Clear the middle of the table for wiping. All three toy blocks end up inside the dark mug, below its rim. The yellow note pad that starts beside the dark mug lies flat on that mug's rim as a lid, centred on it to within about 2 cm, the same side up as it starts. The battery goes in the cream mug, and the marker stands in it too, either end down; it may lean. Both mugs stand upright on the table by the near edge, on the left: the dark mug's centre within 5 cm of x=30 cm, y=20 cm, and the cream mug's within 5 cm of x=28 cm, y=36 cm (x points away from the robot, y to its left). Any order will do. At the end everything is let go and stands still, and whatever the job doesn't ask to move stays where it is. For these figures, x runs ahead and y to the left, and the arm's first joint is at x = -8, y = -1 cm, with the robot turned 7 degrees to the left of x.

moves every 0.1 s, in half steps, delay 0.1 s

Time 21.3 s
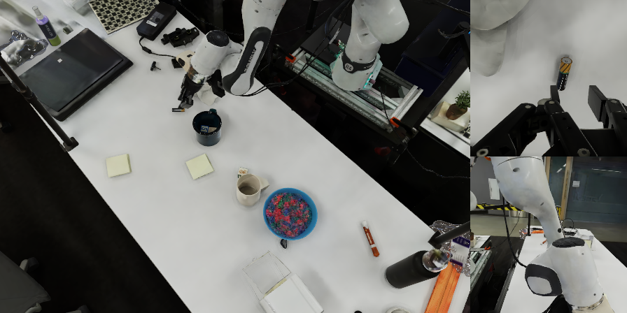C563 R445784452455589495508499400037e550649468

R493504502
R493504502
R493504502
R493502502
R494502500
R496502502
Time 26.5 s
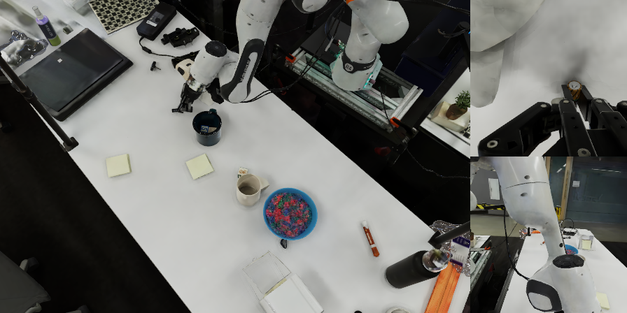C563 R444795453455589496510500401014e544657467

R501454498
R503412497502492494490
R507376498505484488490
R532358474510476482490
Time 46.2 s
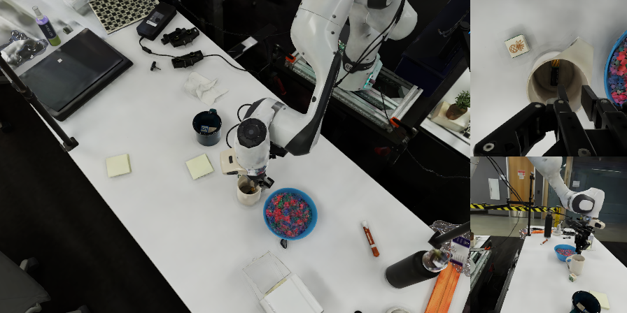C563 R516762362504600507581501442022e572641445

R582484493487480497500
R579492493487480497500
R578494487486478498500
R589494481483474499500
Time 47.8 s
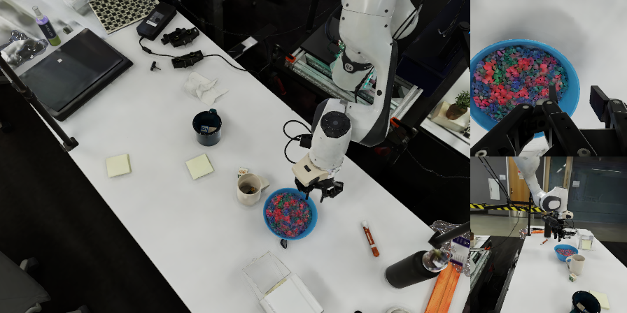C563 R562765348502599484597494478041e586631448

R564498480489480501500
R566498480489480501500
R567500476487478503500
R577502471485476503500
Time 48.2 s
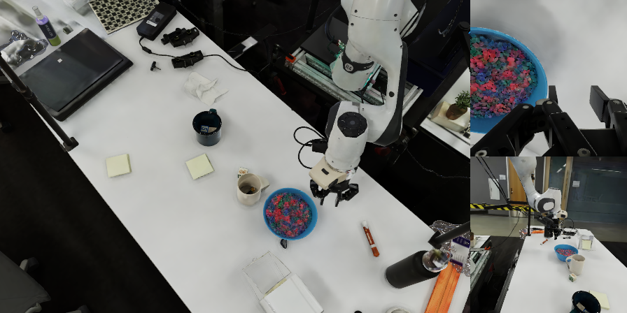C563 R573766344503598478599494487041e588631447

R561502478487480503500
R563506475487478503500
R564510470487476503500
R574516465486474504500
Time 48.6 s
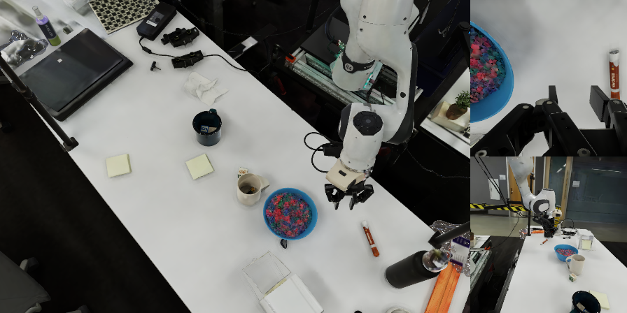C563 R584767341504596472600495497041e590631446

R558514471489480501500
R563520469489480501500
R562522466487478503500
R572526461486476504500
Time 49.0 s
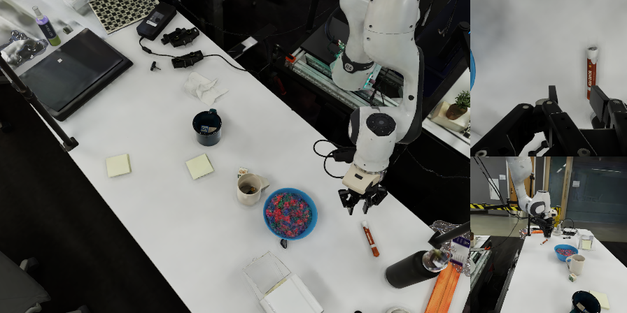C563 R595769338506594467600496508041e592633442

R555522468489482504500
R546532470490484502500
R533538473490486502500
R526542475490486502500
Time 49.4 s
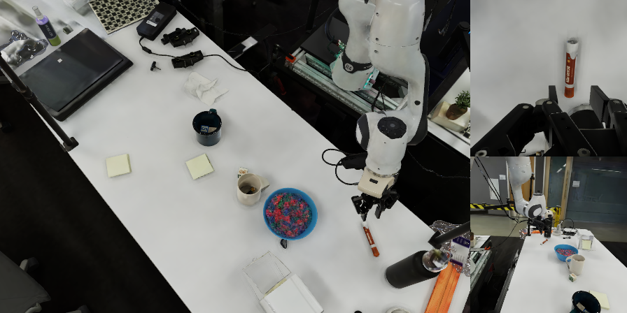C563 R604773335508593463599498517041e593635438

R523542475492488501500
R518534476492490501500
R509530476494494500500
R498526477
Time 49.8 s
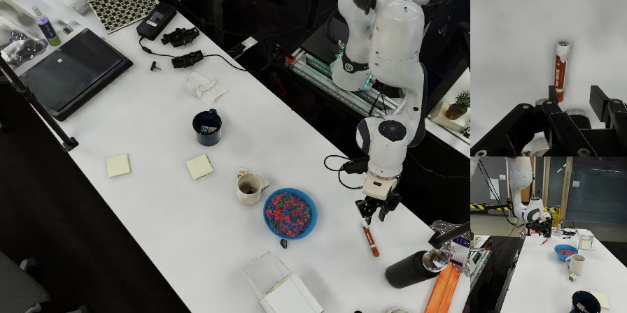C563 R609779335510591460597499522041e594639433

R495524478
R491522477
R491522477
R494522476
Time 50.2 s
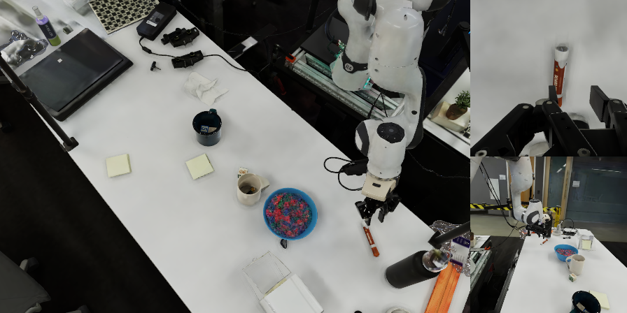C563 R609782335510591459597499522041e594641431

R494520476
R494514476
R494510476
R492506478
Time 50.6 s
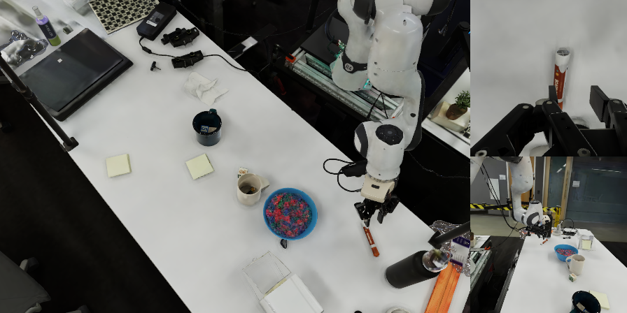C563 R609784334510591459597499522041e594642430

R492504478
R492504478
R492504478
R493504481
R493504481
R493504481
R493504481
R493504481
R494506482
R495506488
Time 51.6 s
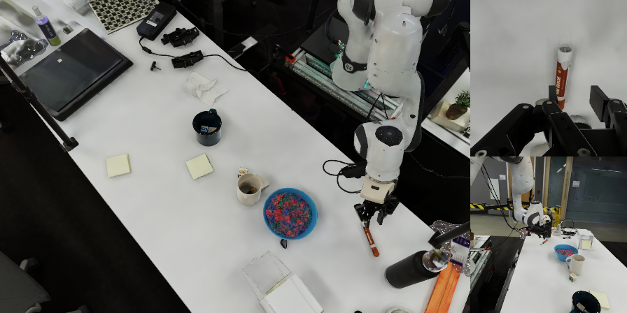C563 R608783333510590459597500523041e594643429

R498506493
R500504497
hold
hold
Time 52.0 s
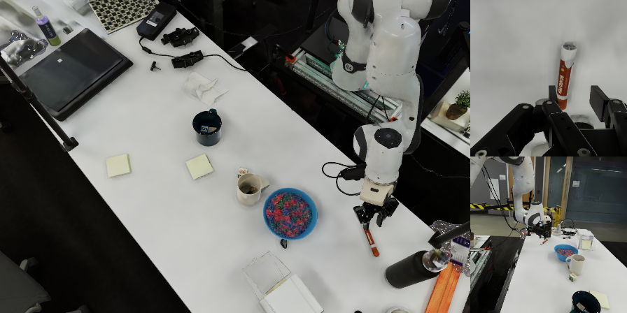C563 R608784332510590459597500523041e593644428

hold
hold
hold
R499516502
R499530504
